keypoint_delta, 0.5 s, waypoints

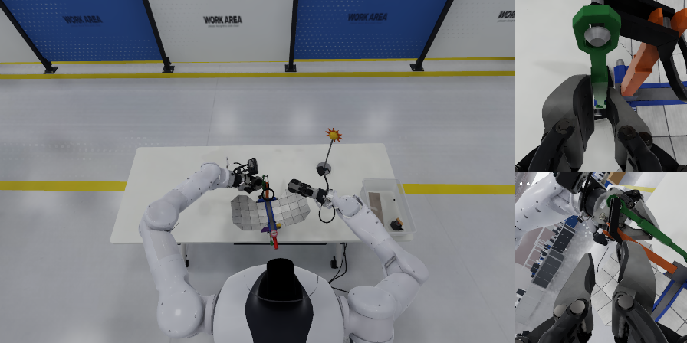R 110 1017 601, -93 -12 35, 12 80 59, 22. L -14 1089 641, 85 51 10, 14 -3 -99, 10. Camera 1335, -2 84 55, 100 3 0

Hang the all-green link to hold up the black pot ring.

R500500501499497496501504501 L499513502499500504502501484
